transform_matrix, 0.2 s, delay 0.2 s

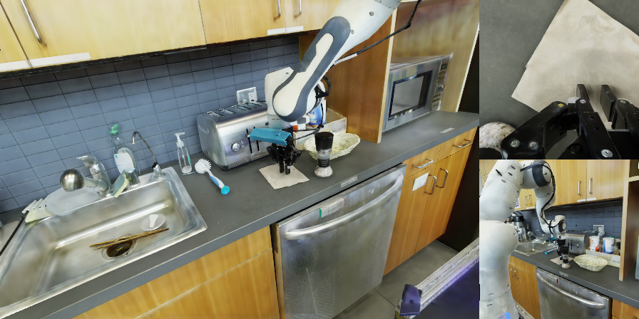R 575 171 23, -1 0 -100, 95 32 -1, 20. Camera -36 613 435, 83 -37 -42, -46 -88 -14
matrix: -0.318 0.948 -0.014 0.575 0.948 0.318 -0.004 0.171 0.001 -0.015 -1.000 0.023; gripper: 0.020

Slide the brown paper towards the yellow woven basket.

matrix: -0.288 0.958 -0.005 0.571 0.958 0.288 -0.006 0.172 -0.004 -0.007 -1.000 0.001
